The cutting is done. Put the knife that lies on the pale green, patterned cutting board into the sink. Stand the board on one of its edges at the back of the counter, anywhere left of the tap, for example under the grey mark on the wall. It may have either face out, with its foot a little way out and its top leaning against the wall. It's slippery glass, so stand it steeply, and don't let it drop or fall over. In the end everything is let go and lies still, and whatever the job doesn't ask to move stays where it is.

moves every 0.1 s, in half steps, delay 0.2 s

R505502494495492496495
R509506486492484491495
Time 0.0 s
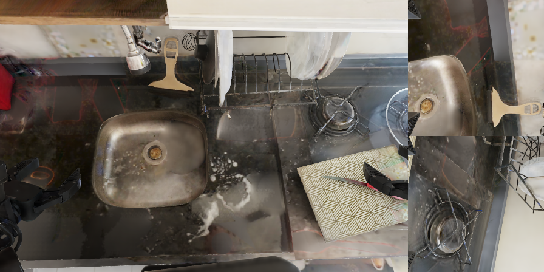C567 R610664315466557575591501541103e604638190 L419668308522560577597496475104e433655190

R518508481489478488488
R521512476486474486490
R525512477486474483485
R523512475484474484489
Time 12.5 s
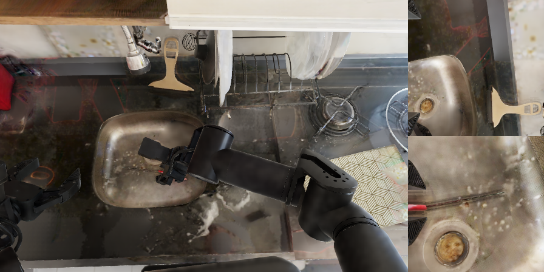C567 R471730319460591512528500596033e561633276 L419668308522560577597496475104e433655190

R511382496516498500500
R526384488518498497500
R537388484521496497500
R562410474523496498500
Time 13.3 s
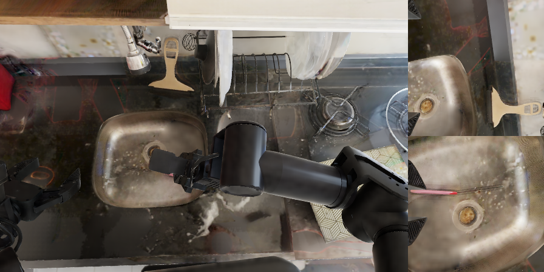C567 R489694312466587534525473593033e583630274 L419668308522560577597496475104e433655190

R539486478510498498500e545478493
R542488478510498498500e546470495
R558480484517498496500
R566480472517498496500
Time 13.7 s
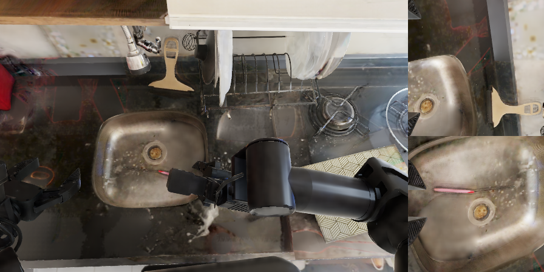C567 R500690307467585542523464590033e594629269 L419668308522560577597496475104e433655190

R543488474510498498500
R543490474508498496500e542468488
R553482474514498496500e551458483
R566480475516498493500
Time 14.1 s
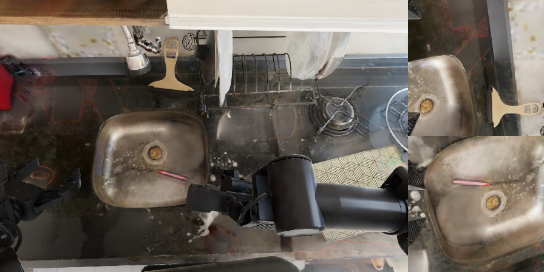C567 R511687303469581550522455587033e604624264 L419668308522560577597496475104e433655190

R542486478511498496500
R542488475510498498505
R556484471513498498505e554454461
R565484463512498495500e557444451
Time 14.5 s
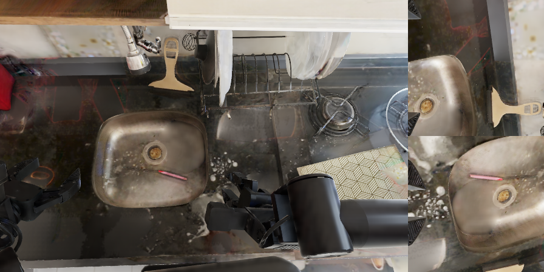C567 R521683300471576558519445581034e614617259 L419668308522560577597496475104e433655190

R545488478510498495500
R543488476508498496500
R554482473513498498500
R566484462512498495500
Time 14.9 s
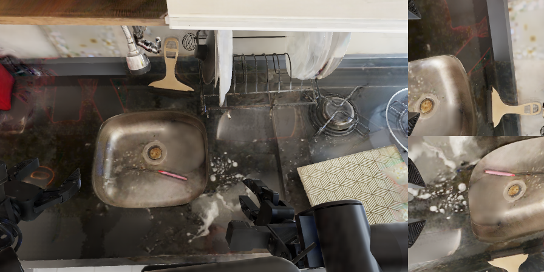C567 R532680295472571565517438576038e623609250 L419668308522560577597496475104e433655190

R547494466505500497500
R546496468505500497500
R554484473514498496500
R569492456510500495500
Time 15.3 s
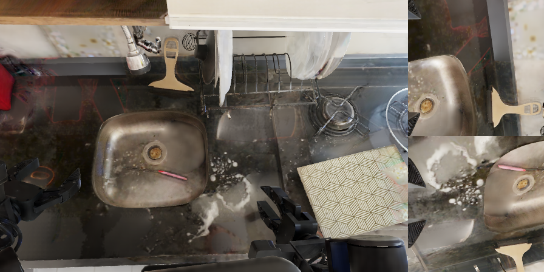C567 R543676292473565571515430570038e631599236 L419668308522560577597496475104e433655190

R550504459
R554504464502502494500
R559488471512500495500
R573494463511502493500
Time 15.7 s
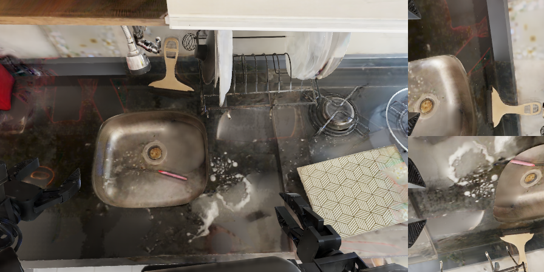C567 R553672287473558577512423563038e635587217 L419668308522560577597496475104e433655190

R553498471507502495500
R552496473507500495500
R559486474511498496500
R575490469514500493500
